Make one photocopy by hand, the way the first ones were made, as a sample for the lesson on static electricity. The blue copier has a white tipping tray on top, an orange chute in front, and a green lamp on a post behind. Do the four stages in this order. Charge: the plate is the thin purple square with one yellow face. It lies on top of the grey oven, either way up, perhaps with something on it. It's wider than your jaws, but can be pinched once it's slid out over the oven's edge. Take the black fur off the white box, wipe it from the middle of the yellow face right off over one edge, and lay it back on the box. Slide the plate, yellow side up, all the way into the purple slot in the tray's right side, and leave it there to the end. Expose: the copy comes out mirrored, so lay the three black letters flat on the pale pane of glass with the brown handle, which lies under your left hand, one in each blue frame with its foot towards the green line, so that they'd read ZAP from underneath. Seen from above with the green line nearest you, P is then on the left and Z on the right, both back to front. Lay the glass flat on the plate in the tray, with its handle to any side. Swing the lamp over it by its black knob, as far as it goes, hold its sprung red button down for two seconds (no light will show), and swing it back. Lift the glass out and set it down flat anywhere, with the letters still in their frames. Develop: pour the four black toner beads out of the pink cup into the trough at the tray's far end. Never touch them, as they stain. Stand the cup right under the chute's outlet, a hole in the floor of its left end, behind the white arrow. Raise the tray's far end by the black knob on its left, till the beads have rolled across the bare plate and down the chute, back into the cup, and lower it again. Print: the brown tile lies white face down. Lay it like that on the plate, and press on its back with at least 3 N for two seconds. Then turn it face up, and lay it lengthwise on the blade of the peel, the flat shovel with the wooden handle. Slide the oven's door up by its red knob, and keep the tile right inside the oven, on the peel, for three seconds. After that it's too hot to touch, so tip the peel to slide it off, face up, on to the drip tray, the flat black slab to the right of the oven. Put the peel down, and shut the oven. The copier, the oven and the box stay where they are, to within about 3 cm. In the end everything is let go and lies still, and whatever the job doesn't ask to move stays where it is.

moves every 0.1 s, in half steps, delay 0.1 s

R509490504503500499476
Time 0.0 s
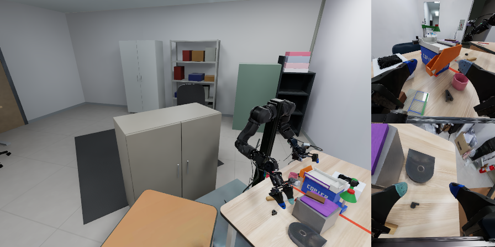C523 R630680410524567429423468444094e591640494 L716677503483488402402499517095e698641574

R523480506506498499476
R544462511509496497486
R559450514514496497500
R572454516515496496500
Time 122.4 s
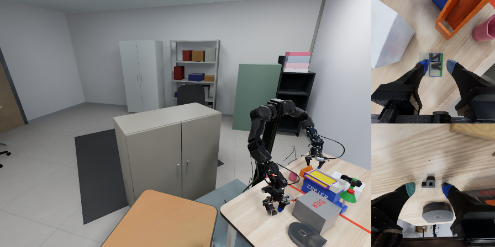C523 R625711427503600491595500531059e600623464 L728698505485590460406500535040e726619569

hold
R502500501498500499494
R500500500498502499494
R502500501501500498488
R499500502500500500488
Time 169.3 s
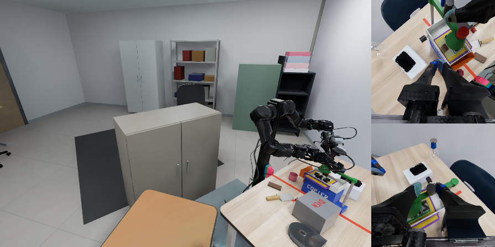C523 R718653451587549510511501401030e621622461 L724653478491576436401499514000e721630562

R494502491499470502500 L447478464492502509500
R498502496499482502500 L446474462492504509500e499508470
R500502493 L455478466493502507500e501504474
L462484474493502507500
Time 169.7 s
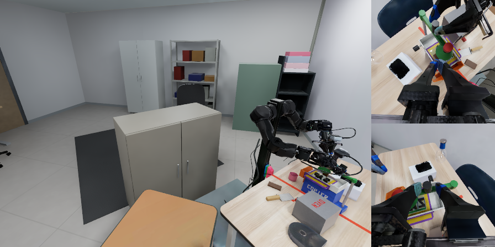C523 R717653450585549521523501403030e623620460 L715648471486572432401495514000e720632557

L469486478494504505500
L479490485495502504500
L482496487
L482504487
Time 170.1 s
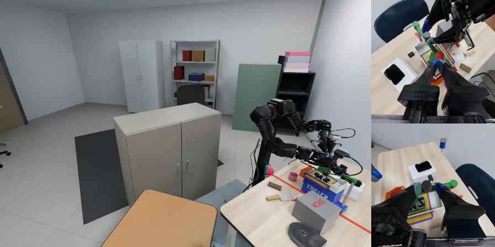C523 R717653450585549521524501403030e623620460 L710646468484569430401492515000e719633553

L482504487498502503500
L485504490
L487506491498500503500
L485510490
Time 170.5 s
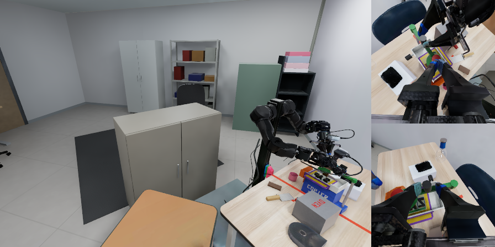C523 R717653450584549521524501403030e623620460 L707646465482567428402492516000e718634552

L488508492499500504500
L492506497
L497506501
L497506501
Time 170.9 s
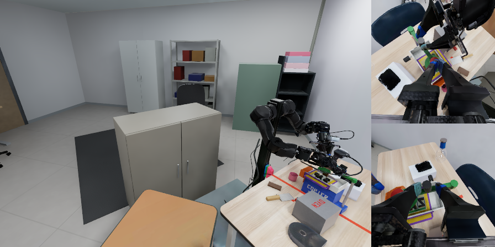C523 R717653450584549521524501403030e623620460 L706647464482567428402491516000e718634551

L497506501
L497506501
L497506501
L497504501
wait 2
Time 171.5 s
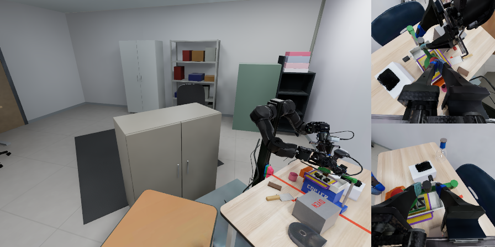C523 R717653450584549521524501403030e623620460 L706647464482567428402491516000e718635551

hold
L499506502
L499512502
L497520501
L497526501
L497530505
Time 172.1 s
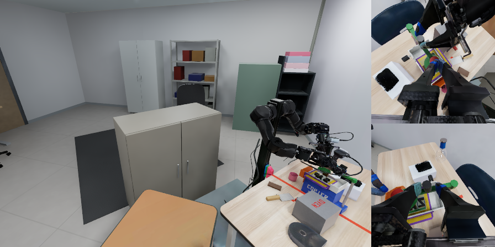C523 R717653450584549521524501403030e623620460 L706650464482566428402490516000e717635552

L501526506
L503518507
L504518508
L504520508
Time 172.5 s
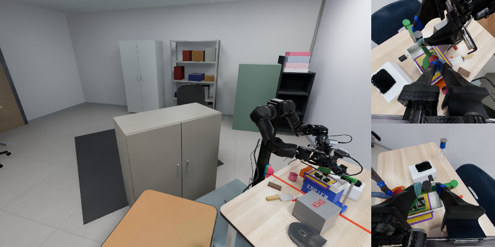C523 R717653450584549521524501403030e623620460 L705653464481565427402489517000e716636554

L506522509
L508524510506498499500
L509524511507498500500
L508522513508498498500
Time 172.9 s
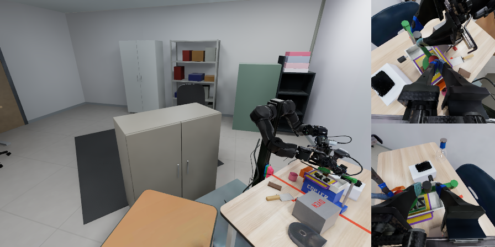C523 R717653450584549521524501403030e623620460 L705653464479563425402489518000e715637555

L508524513510498500500
L508524513511498498500
L510524514511498498500
L508524513509498497500
L508524513509498497500
L510524514511498498500
L510524514511498498500
L510524514509498497500
L510526514509498497500
L510526514511498498500
L510526514511496498500
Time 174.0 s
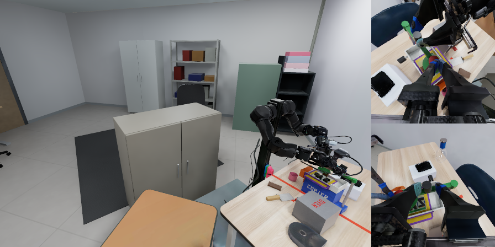C523 R717653450584549521524501403030e623620460 L705653464479563425402489518000e715637555

L510526514511496498500
L510526514511498498500
L510526514511498498500
L510526514511498498500
L510528514511498498500
L510528514511496498500
L510528514511496498500
L510528514511496498500
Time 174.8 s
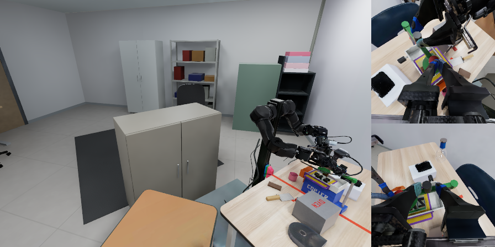C523 R717653450584549521524501403030e623620460 L705653464479562424402489518000e715637555

L510528514511498498500
L509528516511498498500
L510528514511496498500
L510528514511496498500
L509528516511496498500
L509528516511498498500
L509528516511498498500
L509528516511498498500
L509528516511498498500
L509528516511498498500
L509528516511498498500
L509528516511498498500
L508522513511498498534
L508514513513498499534
L508502510512496496524
L507492507509496497506
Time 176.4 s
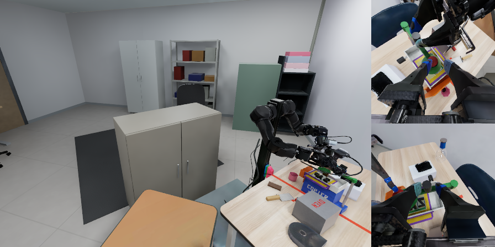C523 R717653450584549521524501403030e623620460 L705653464480564426402489517032e716636554

R500500500501506498500 L505472503507498497500
R500498500501512498500 L506456499
R498500503500514500500 L527472514503500492500
R497504501502518501500 L550498533505500489500
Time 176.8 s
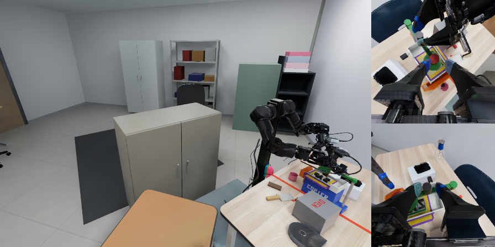C523 R718652450586548516518500402030e622621460 L707649466481568429402490516033e718634554

R497502501502520501500 L564516544511498488500
R498502503502512501500 L541512528507498493500
R496502502501514498500 L541512528507498493500
R497502498501522498500 L549516539508500491500
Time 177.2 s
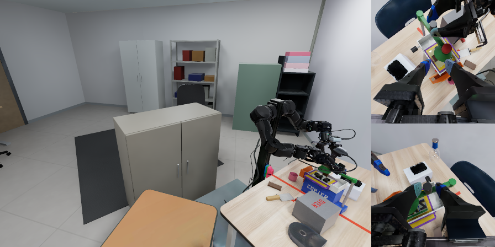C523 R718652449588548505505501400030e620622461 L716651472485573433401495516033e721631559

R496504502502524501500 L566522546511498488500
R498502503502514501500 L541512528506498492500
R494500501500520500500 L516502511
R493502493500534500500
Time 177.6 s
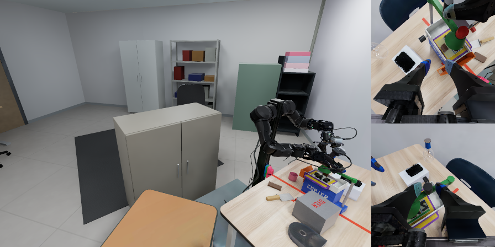C523 R718652448587548491489500401030e618625462 L724654478490577437401500515033e722628563

R489504495503536499500
R486504488503536499500
R478502482502518501500
R470502477502498501500
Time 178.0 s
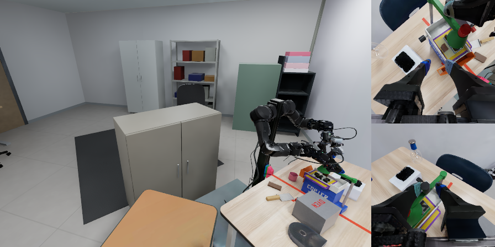C523 R716652447584548474470501405030e617626464 L724654478490577437401500515033e722628563

R466502464500492500500
R468502458499492502500
R474504457501492503500
R480500452500492500500
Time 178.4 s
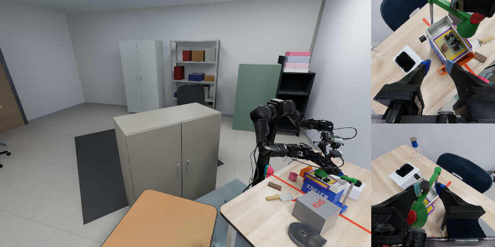C523 R710653442585549483479502402030e613625462 L724654479491577437401500515033e722628563

R485500448500492500500
R486500446499492502500
R493498447497492501500
R499498448498492499500
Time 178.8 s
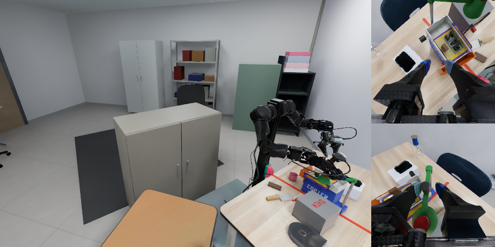C523 R708653433587549490488501401030e614622461 L724654479491577437401500515033e722628563

R505500450500492500500
R508500457500492500500
R506500467499496502500
R504500473499498502500
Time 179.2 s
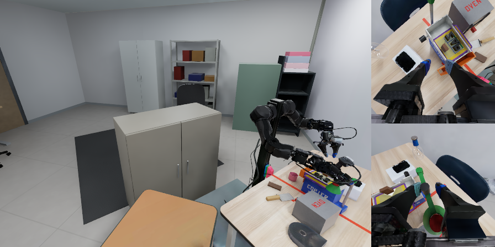C523 R710653426587549496495502400030e620619459 L724654479491577436401500515033e722628563

R507500476500496500500
R507500476500496500500
R504500481
R504500483499500502500
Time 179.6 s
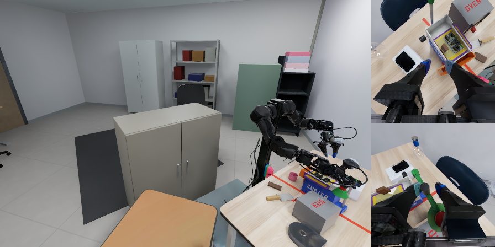C523 R712653423587548500499502400030e626617459 L724654479491577436401500515033e722628563

R506500485499498502500
R506500480500498500500
R505500482
R497504486
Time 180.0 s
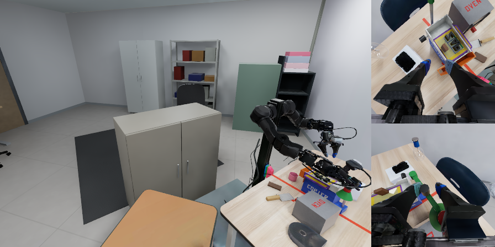C523 R714653422588548502501503400030e630614458 L724654479491577436401500515033e722628563

R497502491
R497502493
R497502493
R496502495
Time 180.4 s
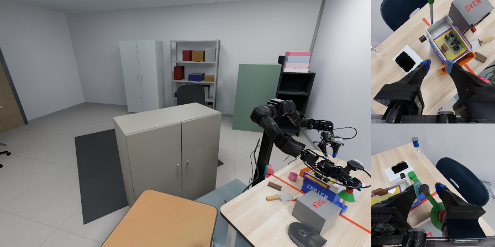C523 R714653421588548502501502400030e632611458 L724654479491577436401500515033e722628563

R496502495e494508501
R498500496e496510502
R498500496e496510502
R499498494
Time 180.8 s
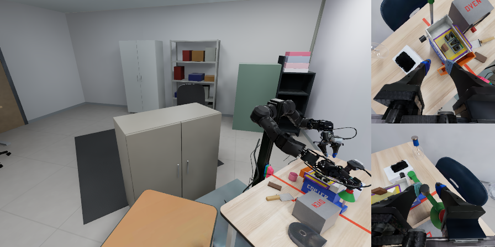C523 R714652421587548502502501400030e632611458 L724654479491577436401500515033e722628563

R496504495
R496504495
R498498496
R499498494e494508501
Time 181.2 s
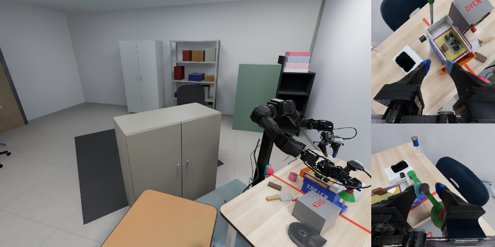C523 R713653421587549502502502400030e632611458 L724654479491577436401500515033e722628563

R501498496e496510502
R499498497e496510502
R499498497
R498500496
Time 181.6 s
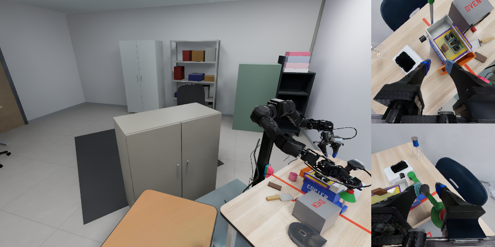C523 R714652421588548502501501400030e632611458 L724654479491577436401500515033e722628563

R496504495
R498504496
R498500496
R496500495e494508501
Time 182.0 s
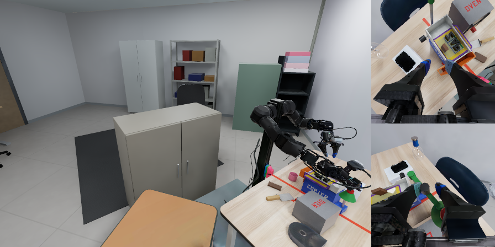C523 R713653421587549502501502400030e632611458 L724654479491577436401500515033e722628563

R498500496e494510501
Re496510502
hold
hold
